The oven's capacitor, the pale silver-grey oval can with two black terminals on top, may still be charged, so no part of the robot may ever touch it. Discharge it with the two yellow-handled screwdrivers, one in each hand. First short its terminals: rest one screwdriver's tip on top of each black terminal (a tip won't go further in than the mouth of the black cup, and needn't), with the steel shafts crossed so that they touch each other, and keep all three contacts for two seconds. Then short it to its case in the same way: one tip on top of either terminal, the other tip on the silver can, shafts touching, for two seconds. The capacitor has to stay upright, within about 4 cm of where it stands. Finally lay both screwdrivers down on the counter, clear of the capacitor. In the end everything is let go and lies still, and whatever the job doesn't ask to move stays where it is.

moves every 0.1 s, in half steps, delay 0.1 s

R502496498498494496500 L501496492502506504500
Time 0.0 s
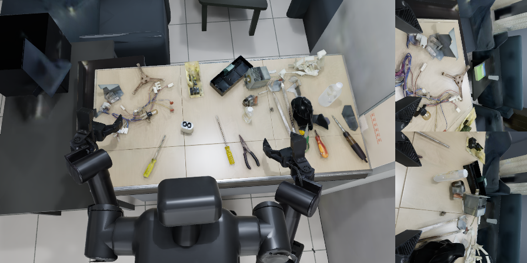C572 R576792341481558579597499524103e564781220 L407791367520557579597499476103e420786250

R502492496495488492500 L503494486505512508500
R501486492497478484500 L504490472507522515500
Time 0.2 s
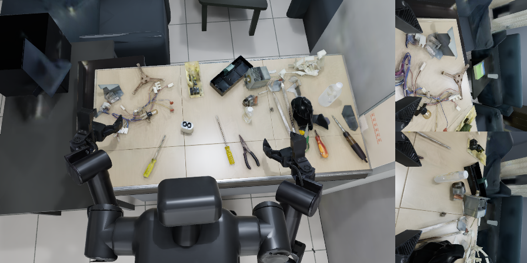C572 R576791341479560578596497528103e567780220 L408790366522556580596502471103e419786248

R495482488496468480500 L507488461508530521500e450486434
R489484483498462474493e583456479 L506488453508536527493e440478425
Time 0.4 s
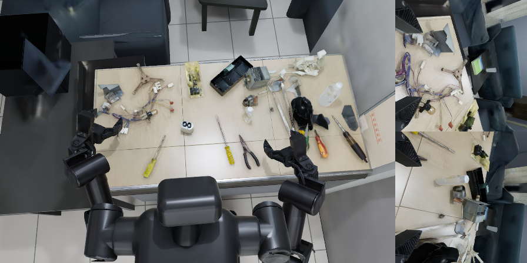C572 R575789340474562574592492539103e574777219 L410788363528555579592510461103e415785242

R484482481500460472493e578450475 L504488452511538531493
R480486478500458472491 L508490451510540529490
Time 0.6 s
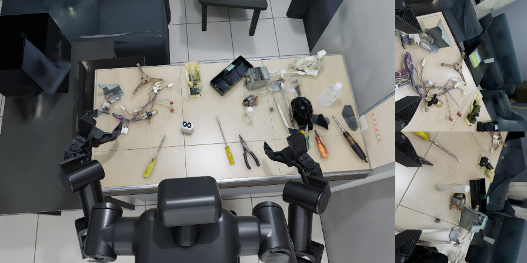C572 R573787338470564571584483552099e582772217 L411785359533554577583522449100e410783235

R476486478502458472494 L512492453508540529493
R474488478504458474493 L510492455508540529492
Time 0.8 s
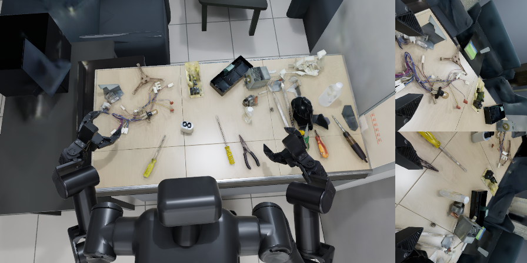C572 R570784336465566566572474564094e588768215 L412783354539555574572533438094e406780230

R472488478504458474495 L512490457508542529495
R472488478504458474493 L513492461508540529493
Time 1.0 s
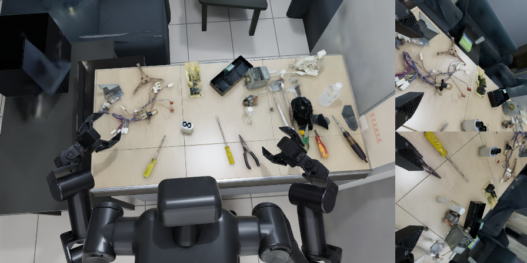C572 R567783334461569562558466574091e592764214 L414782350545556570557542430090e401778227

R470488478504458474495 L515490463510540529495
R470488478506458473493 L517490464510542527493
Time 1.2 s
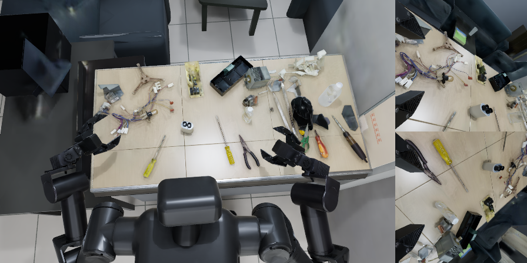C572 R563781332459571557543460581087e596760215 L417780346549558565541551424087e397775225

R468486481506458473495 L515490467508542527495
R468488481506458473493 L515488469508542529493
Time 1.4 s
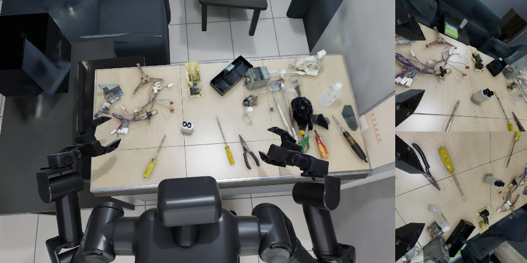C572 R559780330457574552526455586083e600757216 L419779342553561559523557421083e393772225

R466486481506456473495 L517486468508542529495
R466486479506458473493 L520486470508542527493
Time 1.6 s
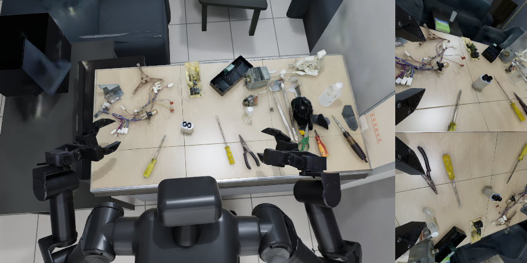C572 R555778327456577546507451587080e604754218 L421777339555564553505561421080e388769226

R466486483508458473495 L522484472510542527495
R462484481508456473493 L522482476510542529493
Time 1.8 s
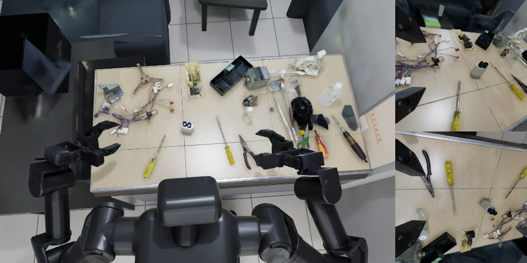C572 R552777325457580542489449586076e608750221 L423776335557568547486564424077e384766228

R460484481508456473495 L524484476510542529494
R460486481508454475493 L524484476510542527492
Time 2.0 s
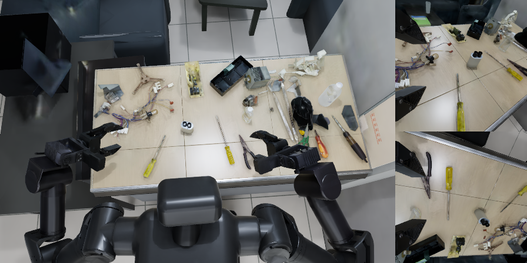C572 R548775323458583537471449581073e612746226 L426774333556572541468564430073e380763231

R460488481508454475495 L524484476510544527495e449446536
R465492485506456475493 L524488478510544529493e447438539
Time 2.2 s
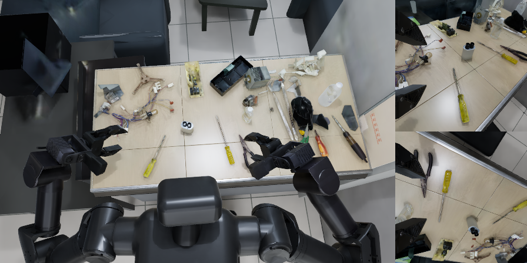C572 R544774322460585533454450573069e615742232 L429773330555576535452563439069e375758235

R465494485506456473495 L524492476511542531495
R467496487508456473493 L524496474512542529493
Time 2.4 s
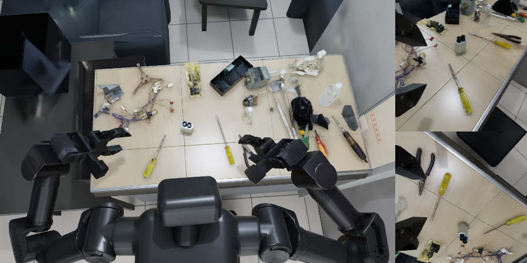C572 R540773320463588528439454564066e619735239 L431772327551581529437559449065e371752238

R467498487508456473495e524410576 L526498474512544529495
R471504486506456473500 L524504474513542531500e465434541
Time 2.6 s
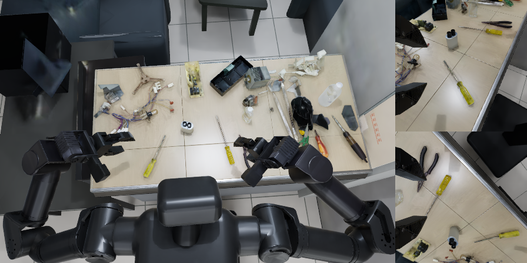C572 R537773318467591525425458552062e621725246 L434773324548584525424554463062e367747242

R473508490506456473500 L524506474515542531500e469430541
R479516494506456473500 L522516472515544531500
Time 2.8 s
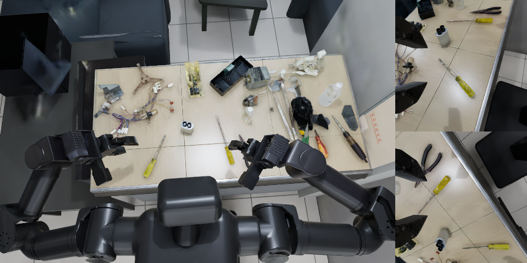C572 R533774317471593523415464538061e622711255 L436773322542588523414547477061e364741246

R483520493506456471500 L522522472515542531500
R488532495504456472500 L522532470515542531500
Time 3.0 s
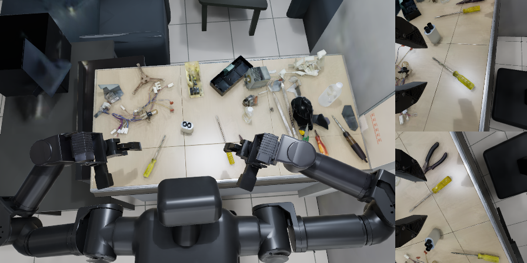C572 R531775317476595521407471523061e618696264 L439776319536591522408538493061e362734250

R488538499504454472500 L522538470517542531500
R494556504502456472500 L515552469519542531500
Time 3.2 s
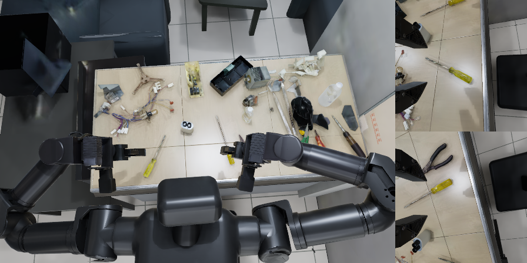C572 R529779317482596519402481507061e612685273 L441781316529593522404528509061e361728254

R499570510502456474500 L515560469521542530500
R509582513500462478500 L522566474518534525500
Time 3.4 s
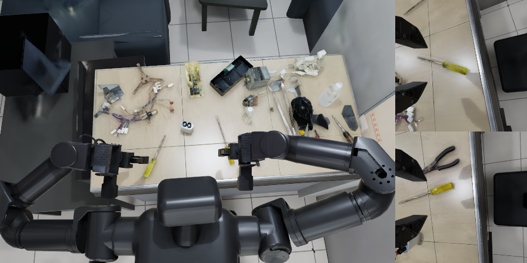C572 R529785319488598519401490490061e605680282 L441788312520595525404514525061e362730257

R515586517499470482500 L528566476515530517500
R515574515497482488500 L520558478509522511500
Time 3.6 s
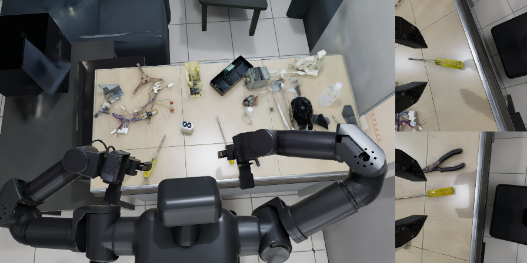C572 R530794321493598519402497479061e600680289 L443794311516594529407505535061e364737258

R515560509498490494500 L514548479505514508500
R512538505498494496500 L509532485502508504500
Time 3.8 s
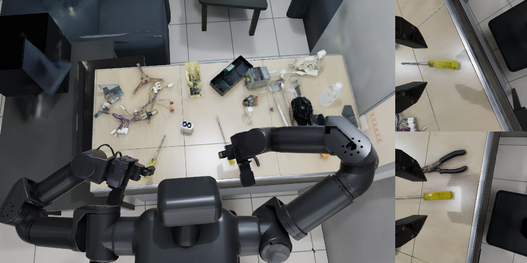C572 R532800323494598518403499475061e597681293 L444799310514594531408501540061e366741258

R510524501 L507522487502506502500
R504512502 L503510494
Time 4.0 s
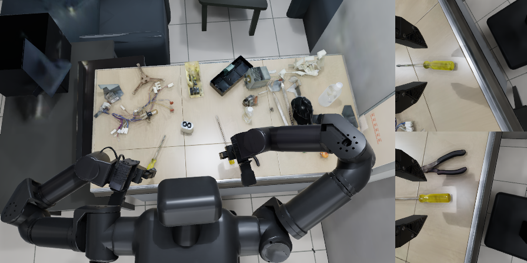C572 R532802323495598517404499474061e597682294 L444801309514594532409500542061e366742258

R502506500 L503504494
hold
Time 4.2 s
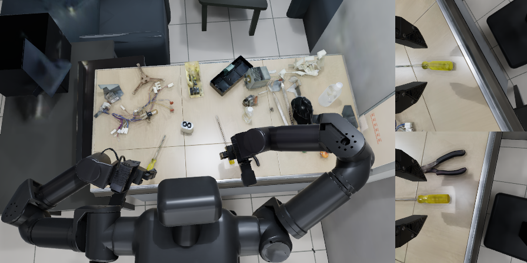C572 R533802323495598517404499474061e596683295 L445802308514594532409500542061e366743257

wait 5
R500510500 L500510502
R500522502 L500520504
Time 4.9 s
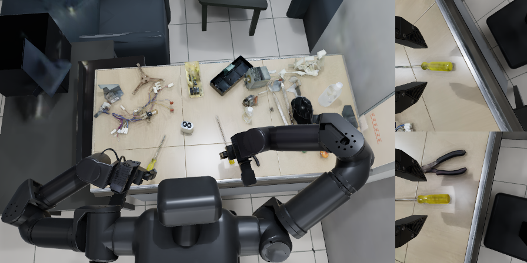C572 R533803323495598517404499474061e596683295 L445803308515594532410499543061e367743257

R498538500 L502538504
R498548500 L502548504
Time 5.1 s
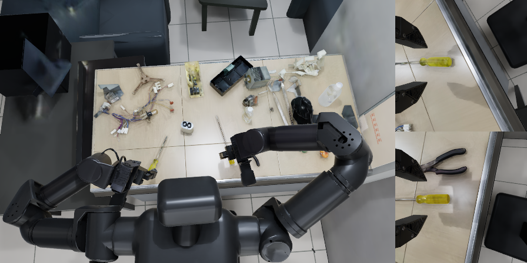C572 R532806324495598518404499474061e595685297 L445806309514594532410499543061e368745257

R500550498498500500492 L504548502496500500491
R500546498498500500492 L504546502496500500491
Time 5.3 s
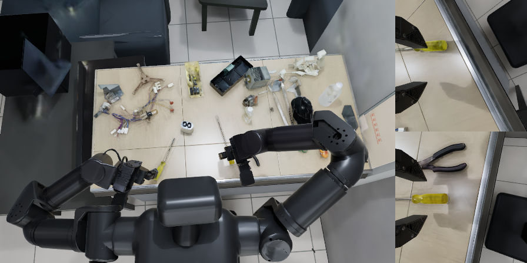C572 R532811324494598517404499474059e594688299 L445811310514594531410499543059e369748256

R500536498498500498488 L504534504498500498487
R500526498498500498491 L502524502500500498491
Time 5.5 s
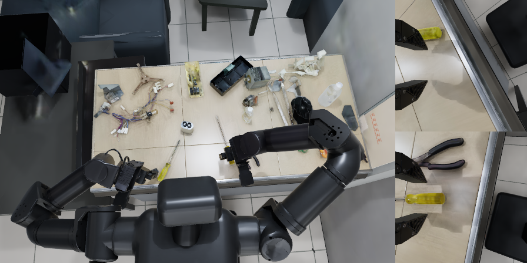C572 R532815324495598517404500474052e593690301 L446814310515594531410500543052e370750256

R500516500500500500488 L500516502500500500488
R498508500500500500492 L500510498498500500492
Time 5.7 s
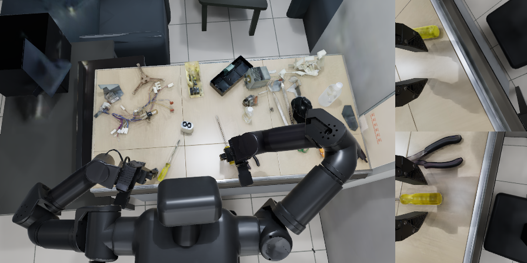C572 R532817324495598517404500474046e592691302 L446816310515594531410500543046e370751255

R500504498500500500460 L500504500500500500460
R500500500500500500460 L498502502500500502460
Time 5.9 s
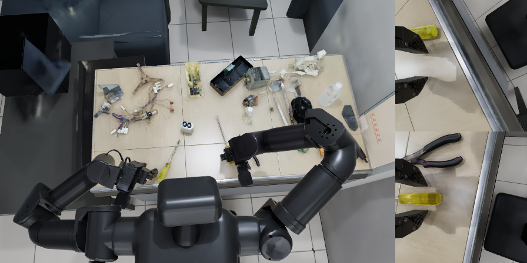C572 R532817324495598517404500474032e592691302 L446817310515594531410500543032e371752255

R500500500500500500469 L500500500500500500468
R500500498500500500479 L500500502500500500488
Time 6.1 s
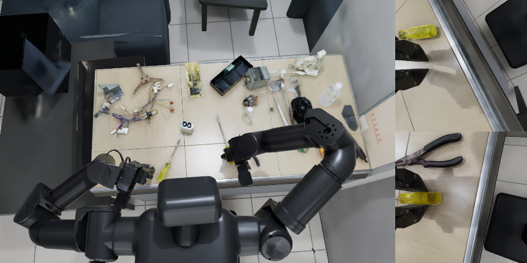C572 R532817324495598517404500473022e592691302 L446817310515594531410500544000e371752255

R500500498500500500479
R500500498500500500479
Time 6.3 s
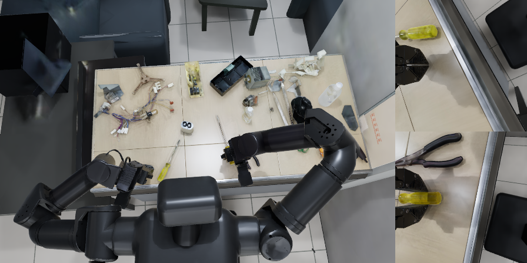C572 R532817324495598517404500474022e592691302 L446817310515594531410500544000e371752255

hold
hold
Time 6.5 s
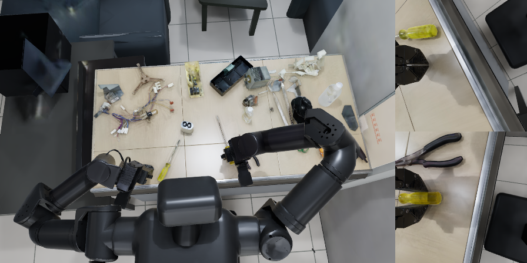C572 R532817324495598517404500474022e592691302 L446817311515594531410500543000e371752255

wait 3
L500484496500500500530
L500468494500500500530
L507450491502500500540
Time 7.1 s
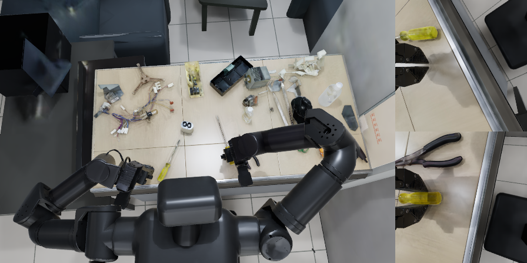C572 R532817324495598517404500473022e592691302 L446814309515594530410500543021e370751256

L517438489502500500535
L539452485502502500525
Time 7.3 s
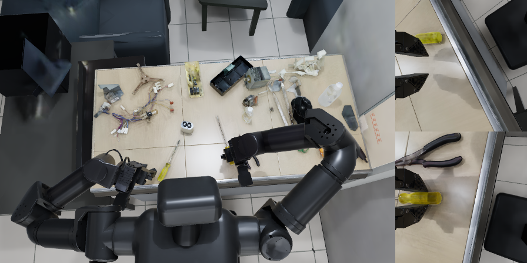C572 R532817324495598517404500473022e592691302 L447808307515594530410500543043e370750257

L555470483502504500513
L569498482502504498505
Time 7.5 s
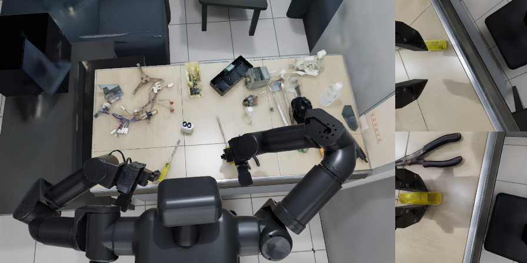C572 R532817324495598517404500473022e592691302 L452805306514594530410499544055e373753260

L567518488e537538531
L546536494500502496496e520518518
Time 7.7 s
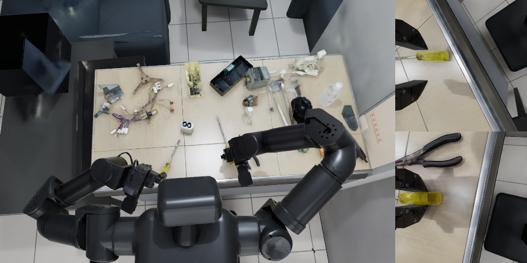C572 R532817324495598517404500473022e592691302 L458807304514594531410499544056e376757263

L516546505
L502544506500500500491
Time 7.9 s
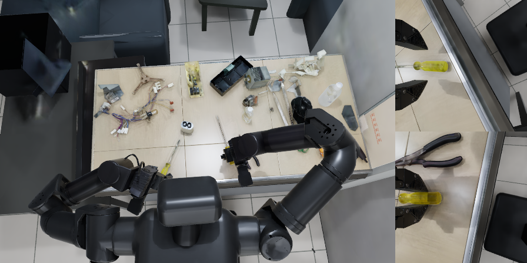C572 R532817324495598517404500473022e592691302 L460811306515594532411500545053e378758263

L504538498498500500493
L502524498498500500489
